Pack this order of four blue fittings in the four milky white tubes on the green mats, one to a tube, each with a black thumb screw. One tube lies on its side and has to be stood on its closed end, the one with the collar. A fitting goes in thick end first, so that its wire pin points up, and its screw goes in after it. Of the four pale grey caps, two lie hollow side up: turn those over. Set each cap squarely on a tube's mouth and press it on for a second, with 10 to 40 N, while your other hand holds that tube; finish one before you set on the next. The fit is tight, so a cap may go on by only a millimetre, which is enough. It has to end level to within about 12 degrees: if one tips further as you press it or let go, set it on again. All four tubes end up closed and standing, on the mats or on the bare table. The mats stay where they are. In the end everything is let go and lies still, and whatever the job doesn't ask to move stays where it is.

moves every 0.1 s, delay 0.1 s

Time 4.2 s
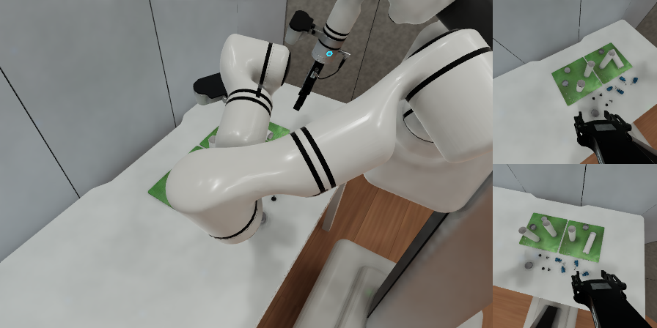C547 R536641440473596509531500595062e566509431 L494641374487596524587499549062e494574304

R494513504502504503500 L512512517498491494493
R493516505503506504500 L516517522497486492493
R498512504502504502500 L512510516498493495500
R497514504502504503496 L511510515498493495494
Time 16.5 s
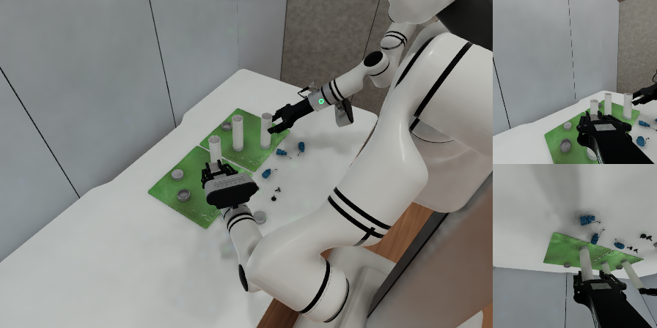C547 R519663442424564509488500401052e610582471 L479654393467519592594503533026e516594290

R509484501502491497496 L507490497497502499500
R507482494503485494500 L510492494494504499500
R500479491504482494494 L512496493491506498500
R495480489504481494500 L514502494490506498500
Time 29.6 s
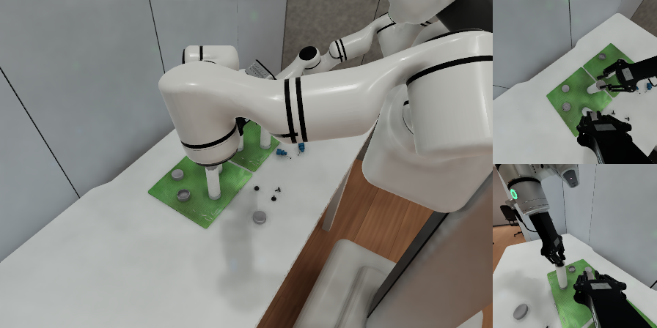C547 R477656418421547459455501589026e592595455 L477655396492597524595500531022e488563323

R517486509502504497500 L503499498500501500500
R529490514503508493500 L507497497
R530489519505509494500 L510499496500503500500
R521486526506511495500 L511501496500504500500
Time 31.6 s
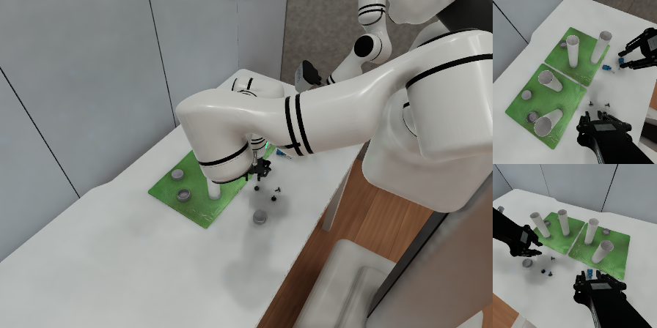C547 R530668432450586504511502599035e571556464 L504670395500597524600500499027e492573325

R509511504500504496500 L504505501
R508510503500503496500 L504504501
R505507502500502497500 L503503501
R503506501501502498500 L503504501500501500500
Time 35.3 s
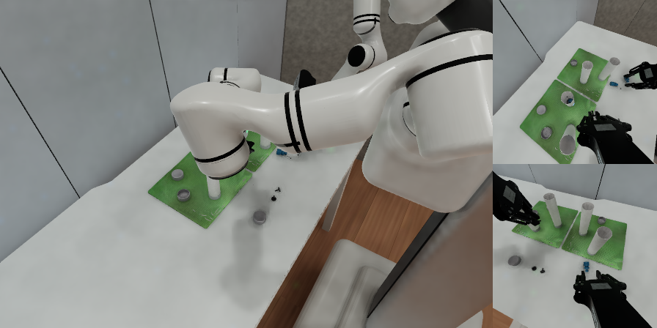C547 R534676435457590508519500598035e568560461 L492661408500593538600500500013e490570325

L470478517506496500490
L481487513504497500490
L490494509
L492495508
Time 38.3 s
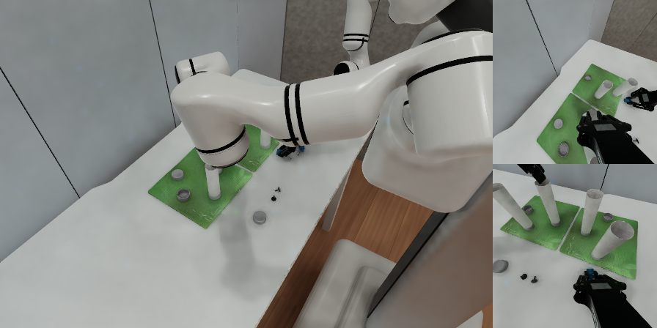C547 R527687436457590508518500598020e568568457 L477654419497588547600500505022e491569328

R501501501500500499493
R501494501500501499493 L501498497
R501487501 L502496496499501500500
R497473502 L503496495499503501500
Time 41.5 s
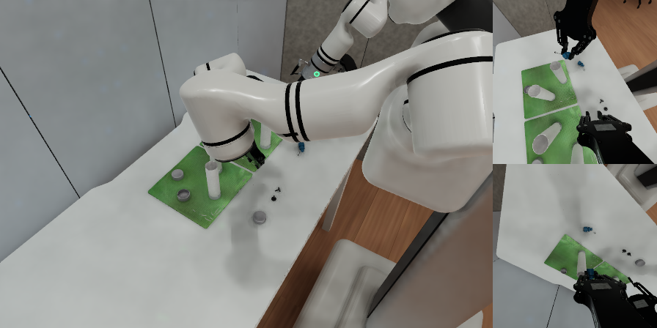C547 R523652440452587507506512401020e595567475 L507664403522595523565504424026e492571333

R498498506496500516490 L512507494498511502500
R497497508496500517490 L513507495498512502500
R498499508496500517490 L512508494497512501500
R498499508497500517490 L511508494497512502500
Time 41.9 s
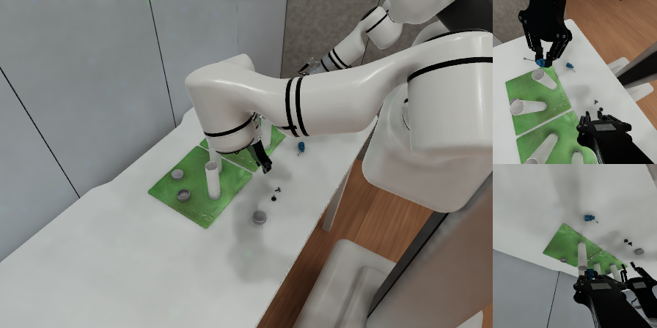C547 R521650441432574502506507400020e613574475 L512667402523596518552503414026e493570336

R498499508497500517490 L511508494498511502500
R498500505496500516490 L511508494498511502500
R498502504495500516490 L510508494498510501500
R498502503496500515490 L509508496498509501500
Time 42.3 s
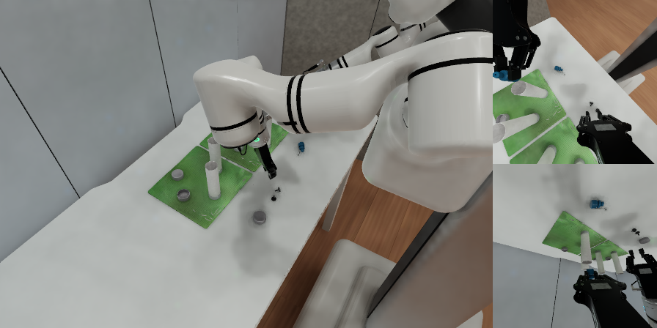C547 R518648444416554498505505400020e632584467 L516670400524596512538502407026e495571340

R501505500497500509490 L505506496498506501500
R498505497497500507490 L504505497499504501500
R493502500498500508490 L502505498499503501500
R494505499497500508490 L503505498499503501500
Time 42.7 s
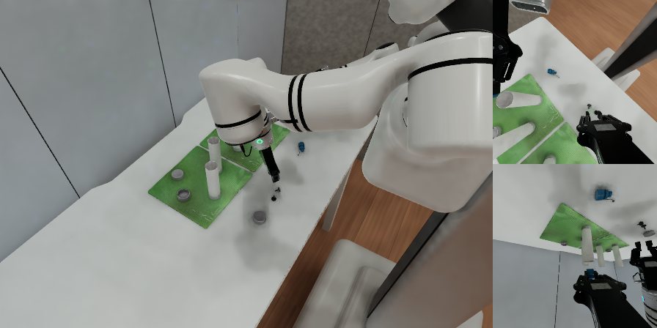C547 R517648445409541496505502400020e641593454 L519672399524597508531501405026e496572342

R496503498498500505490 L501503499
R496504497498500503490 L501503499500502501500
R494502499 L502504499500503501500
R496503500500500502490 L502503499
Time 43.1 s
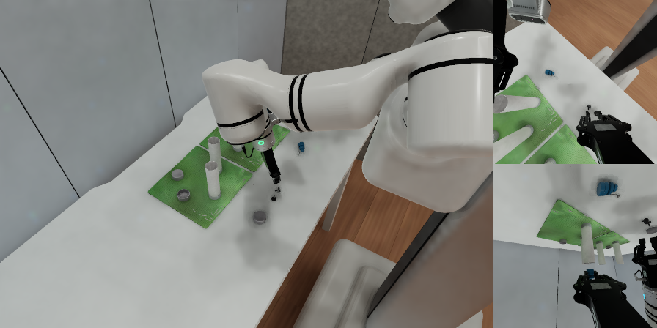C547 R515650445406535495505500400020e642598446 L519674398523597507528500404026e497573343

R497499500 L501502499
hold
hold
hold
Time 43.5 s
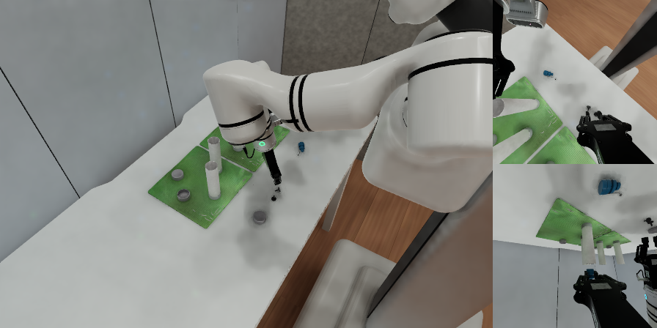C547 R514650445406534495506500400020e641600444 L520674398523597507527500404026e498574344

R500503500 L501505500499503500500
R500506499 L503509501500506500500
R501510499 L507517501500509500500
R501512499 L509524502500512500500
R501511500 L508525502499509500500
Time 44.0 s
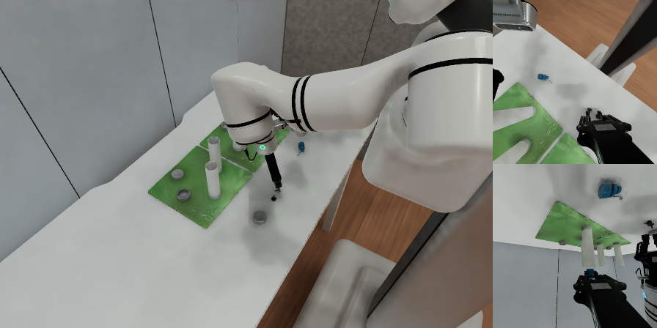C547 R515653445406533495506500400020e640601442 L522680399524597505516501401026e501576347

R501508499 L506522501499504500500
R500505500 L503514501
R501504501 L502509500
R502504502500501499514 L500504500500499500493
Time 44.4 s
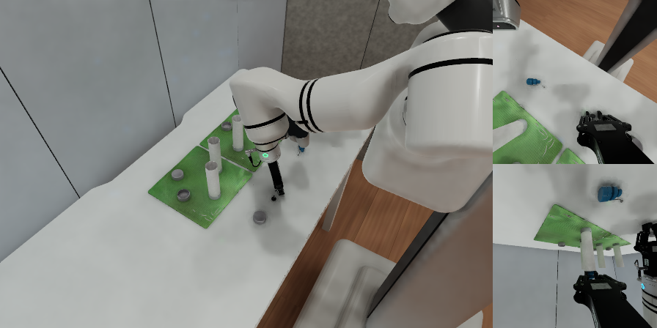C547 R514655444406532494506500400020e639603440 L524687399524597502510500400026e506581351

R502504502500501499506 L501501500500500500493
R502504502 L500500500500500500486
R501502501 L500500500500500500488
L500500500500500500490
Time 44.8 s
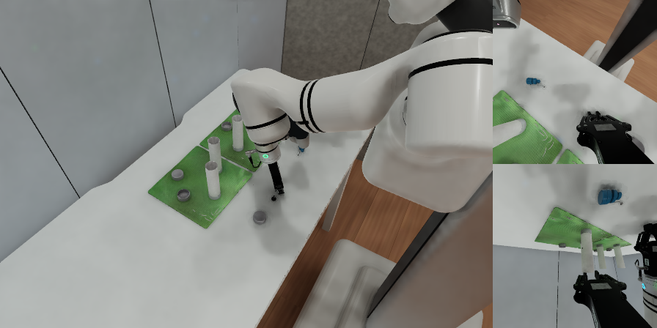C547 R515656444406533495505500400026e639603440 L524688399524597502510500400015e507581351

L500500500500500500491
L500500500500500500495
L500500500500500500495
R502495500501499499500 L500500500500500500495
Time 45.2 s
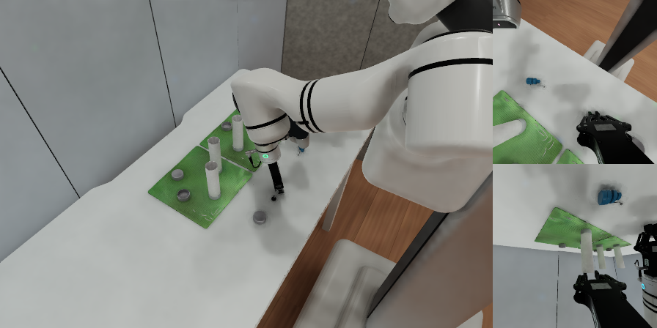C547 R515656444406533495505500400026e640602440 L524688399524597502510500400013e507581351

R503489500
R506484500504495497500
R509483499507491495500
R511487502510488493500 L500495501
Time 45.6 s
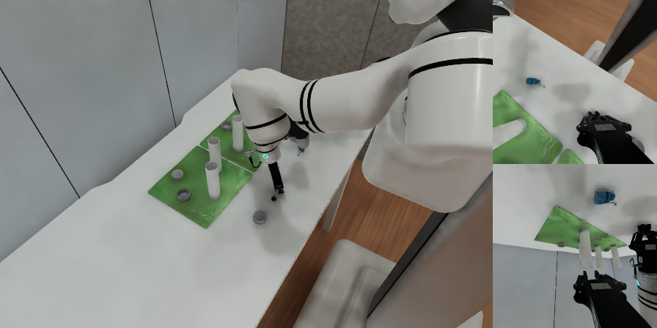C547 R517652443407537492509501400026e641598447 L524688399524597502510500400013e506581351

R512494502511486492500 L499490502500499500490
R511497502512485492500 L498485505501497499490
R510499502512486491500 L499482508502495498490e489486497
R509501502512486492500 L499480511502493497490e489486497
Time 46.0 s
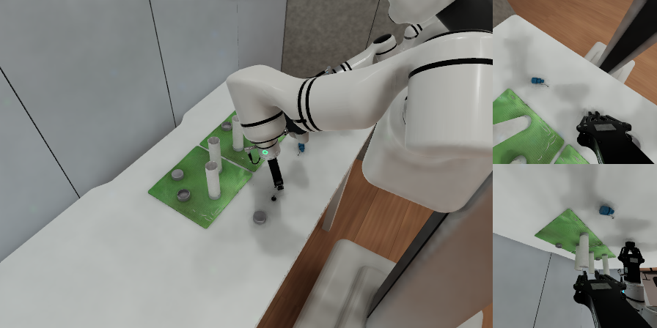C547 R522652442415550481529512405026e638583465 L524684400525597504513501401013e504579351

R508500503512485492500 L497479513502492497490
R508502501511486492505 L496480516503489495490
R505500502512486493505 L496481519504488495490
R505502501511486492505 L496483519504487495490
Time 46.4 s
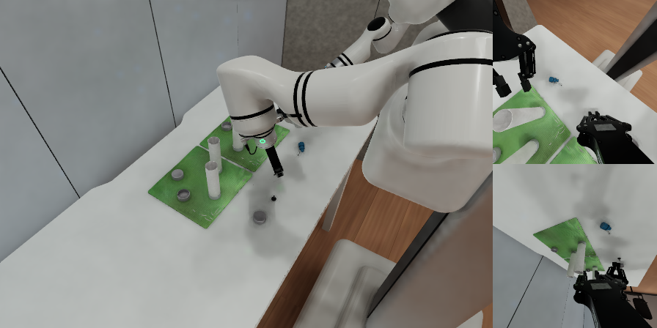C547 R528655442428564474549520415028e627568476 L523676406529595511527503404013e501575349

R504501501511485493500 L496483521504487495490
R502501501511485493500 L496484521504487494490
R503503499510486492500 L495484521504487494490
R500501499510486493500 L494484520503487495490
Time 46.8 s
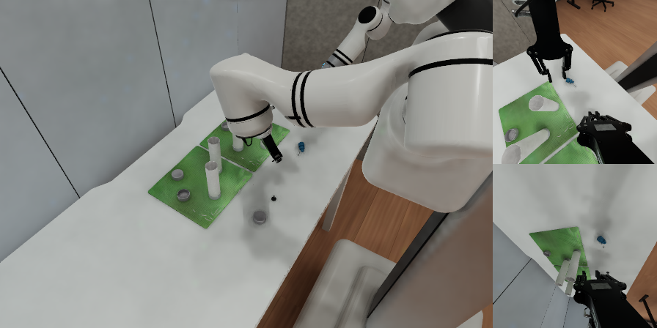C547 R533659441443577471567523430031e611554480 L521669414533592522544505410013e499574347

R500501499511485494500 L494484521503487495490
R500502497510485493500 L494484522504488495490
R500503495510485493500 L494484522504488495490
R500504494510485493505 L495484521504487495490
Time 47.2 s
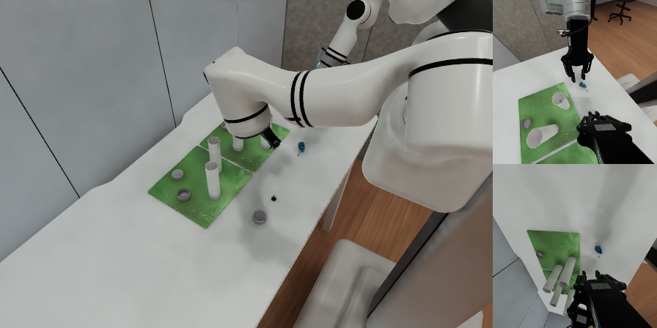C547 R537663442458587474582523448031e594544477 L520663422535588532559505420013e499573347

R502505493509485492505 L494484521504487495490
R502505492509485492500 L495484521504488495490
R503506492509485492500 L495484522504487495490
R504507492509484492500 L496484522504487495490
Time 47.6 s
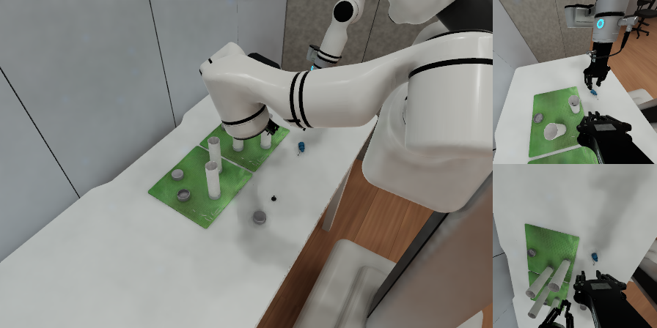C547 R540666442474595480593519467035e577537468 L517657431534584542574504432013e498573345

R505508493509485492500 L496485521504488495490
R503505493505491495500 L497490513503493497490
R503504493505491495500 L498493512502494498490e499495501
R506506498506491493500 L499494513502493497490e499495503
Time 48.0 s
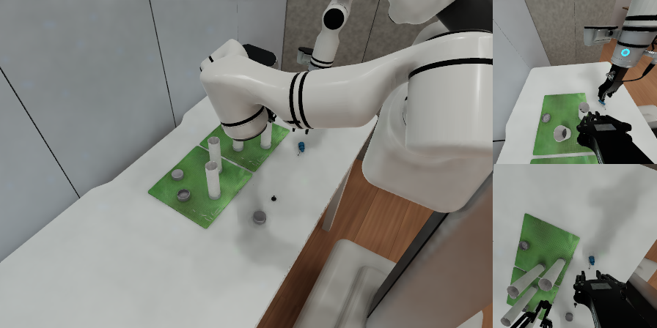C547 R541669441486598488598512485035e565535456 L516653438532580550583502444013e497572345

R503506495506490494500 L499494513502495498490
R504507496505492495500 L499497510501496498490
R505507496504493495500 L500497510501496498490
R504507497504494496500 L501497509501496498490
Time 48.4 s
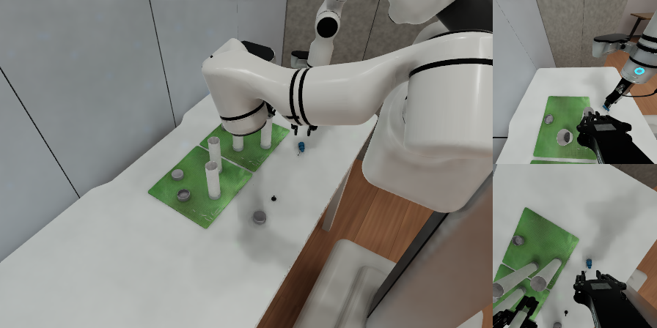C547 R543672441494600494600506497035e558536447 L515652442530578554587501450013e498571346

R504506497504494496500 L500497509501497499490
R504506497503495497500 L501499508501497499490
R503506498502497498500 L501500508
R502505499 L501500505
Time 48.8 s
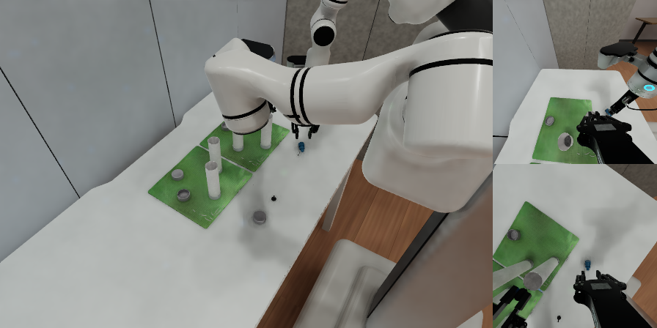C547 R544674440499600499600501504035e555538441 L516651445529577557589500454013e498572347

R501502499 L501499503
R502501500 L501499502
R503500500
R502500500
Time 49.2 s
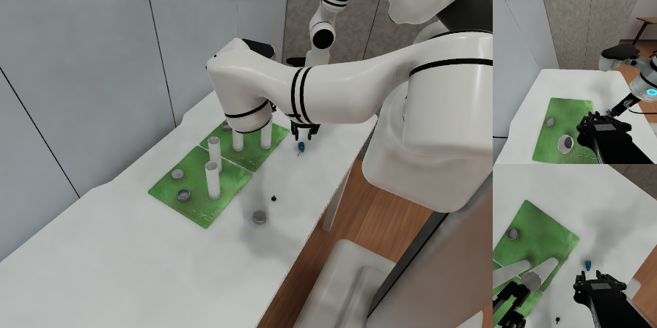C547 R544675440499600499600501505035e554539439 L516651446529577557589500454013e499572348

R502500500
R502500500
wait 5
R501502500503500499500 L500502500
R501505499505500500500 L501505500
R499510496509498501500 L501507500
R500514497514498500500 L500508500
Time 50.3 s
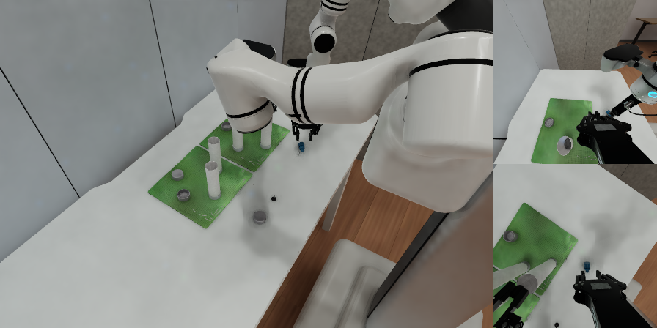C547 R545677441500600505600500502035e553541433 L516652447530577557589500454013e500573349

R500518494513497500500 L499505500501499500514
R500520495511496500500 L499501500501499500510
R502519499507497500500 L499500499500499500507
R501518499504497500500 L498501499
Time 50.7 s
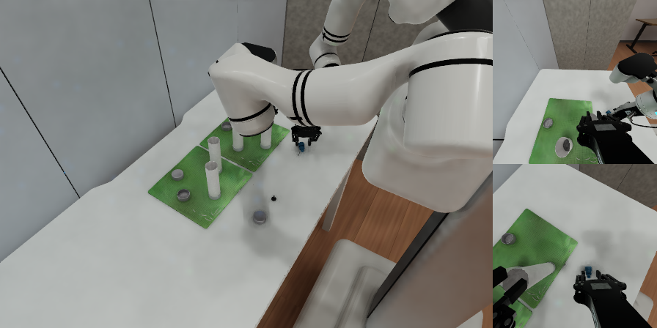C547 R545684441499597523600500504035e550550412 L517653447530576557589500455022e500574348

R500512501 L498501499
R501509499 L498501499
R501504500499500499493 L498501499
R501502499499500500493
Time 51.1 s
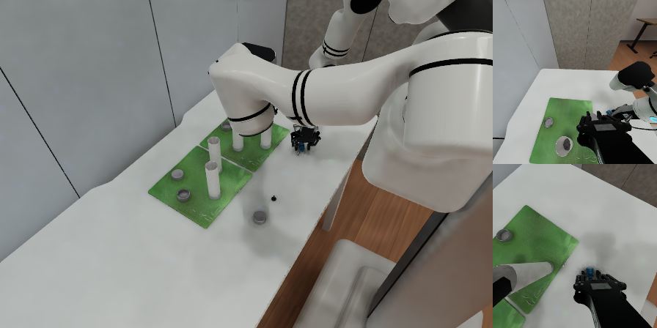C547 R545687442499597524600500505034e550555409 L517653447529577557589500455022e500574348

R499500499500500500486
R499500499500500500486
R498500499500500500486
R498500499500500501488
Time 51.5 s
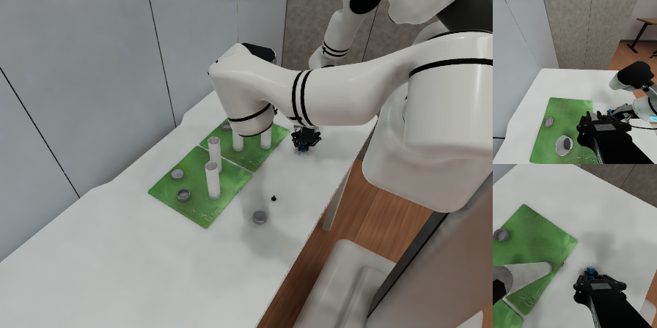C547 R546688442499597524600500505020e550555409 L517654447529577557589500455022e500574348

R499500499500500500493
R500500500500500500493
R499493500499500501493
R499487500
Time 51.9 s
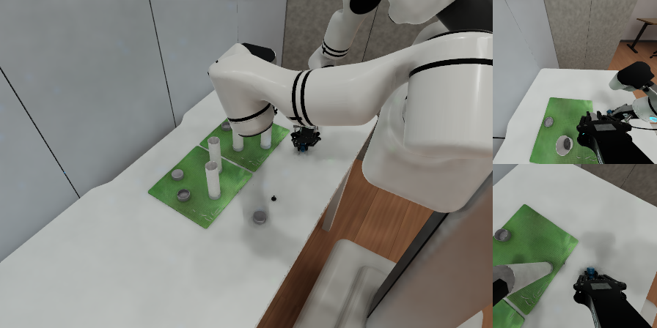C547 R545687441499597524600500505019e550554410 L516654447529577557589500455022e500574348

R494477501495504503490
R490471500492507505490
R488469505489511508490
R488471503487511509490
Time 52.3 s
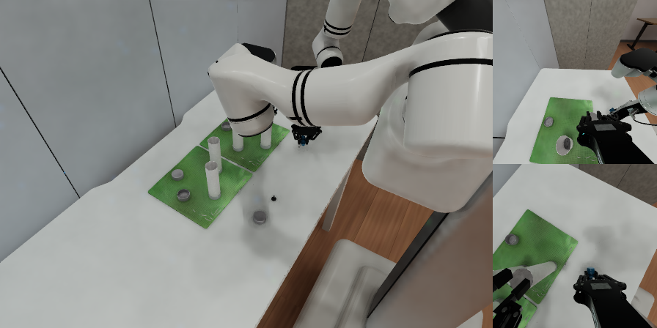C547 R544679440496599515600504499019e550544420 L516654447529577557589500455022e500574348

R488472505486513509490
R487472505486513509490
R487473507486513509490 L500498496
R488473507486513508490 L499495492499500501500
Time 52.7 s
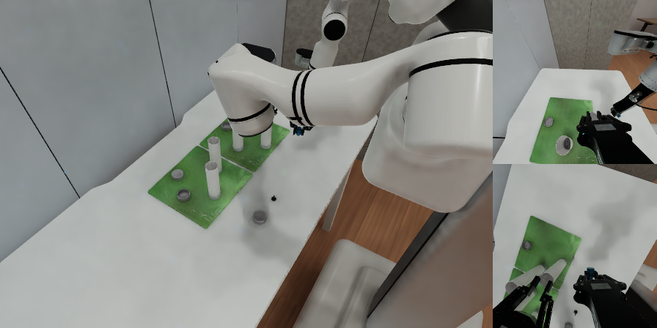C547 R539668439485599497598514483019e558533444 L516654446529577557589500455022e499573348

R489474508487513508490 L500496487497500501500
R489475509487512508490 L501497484496500502500
R489476508486512508490 L501500477494500503500
R488478511486513507490 L502501472492500504500
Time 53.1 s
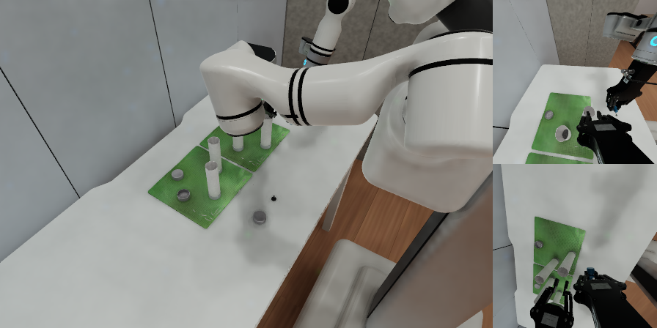C547 R532657438471594479592521466019e575530464 L515652440526580554590499457022e496570345

R488481511487513507490 L503506469490500505500
R487483510487513507490 L505509468490500505500
R485488509486513506490 L505511467489499505500
R483491509486513506490 L504512466489499505500
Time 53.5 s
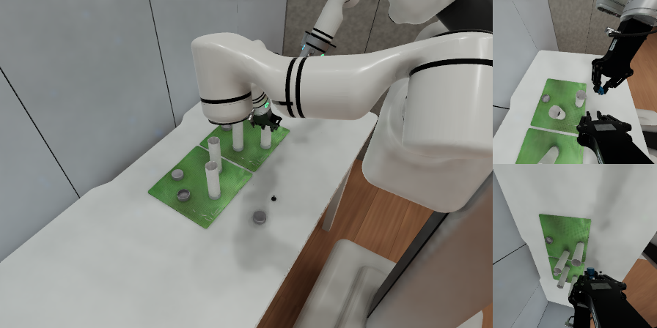C547 R524648440456584467583523449019e591536475 L516655428520588543592498461022e493563342

R482496507486512506490 L504513466489500505505
R481500505486512506490 L504514465488500505505e501487507
R480504503485511506490 L504513466489499505500
R479506501484511506490 L504513466489499506500
